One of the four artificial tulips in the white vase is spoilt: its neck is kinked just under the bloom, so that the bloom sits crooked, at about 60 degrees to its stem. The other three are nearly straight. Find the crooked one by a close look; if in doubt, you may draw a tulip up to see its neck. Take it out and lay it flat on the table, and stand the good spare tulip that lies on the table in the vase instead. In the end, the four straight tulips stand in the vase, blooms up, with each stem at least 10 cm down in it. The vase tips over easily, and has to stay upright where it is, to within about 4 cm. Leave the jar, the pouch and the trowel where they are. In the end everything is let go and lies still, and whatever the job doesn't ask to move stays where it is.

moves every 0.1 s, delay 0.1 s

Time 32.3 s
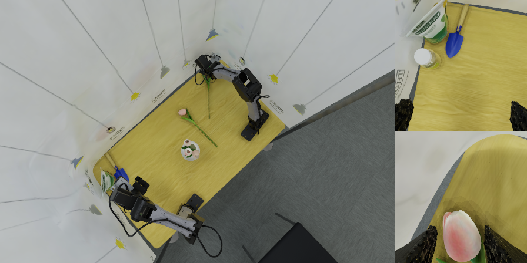C580 R520877414499591542592517464049 L428806240464589528561500579094

R499504496
R499504496
R499504496
R499504496
R499504496
R499504496
R499504496
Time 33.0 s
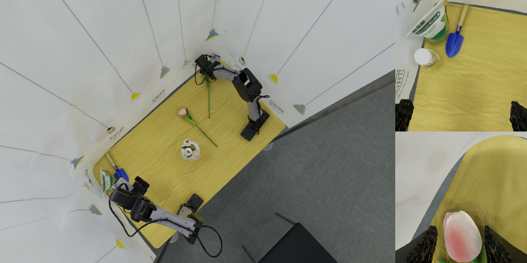C580 R520877414499591542592517465049 L428806240464589528561500579094

R500504496
R501503497
R501503497
R501503498
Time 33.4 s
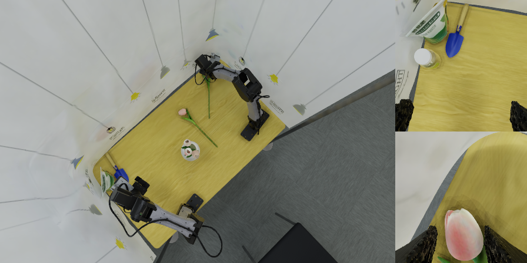C580 R520877413498591541592518465049 L428806240464589528561500579094

R502505498
R502507499
R502507498499500499494
R502506498499500499494
R502505497499500499488
R502503497500500499488
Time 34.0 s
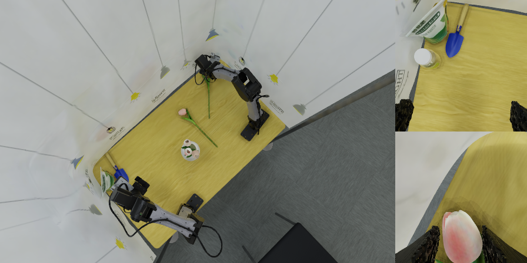C580 R520878413498591541592518465042 L428806240464589528561500579094

R502503498500500499488
R502503498500500499488
R502503497499500499488
R502503497499500499488
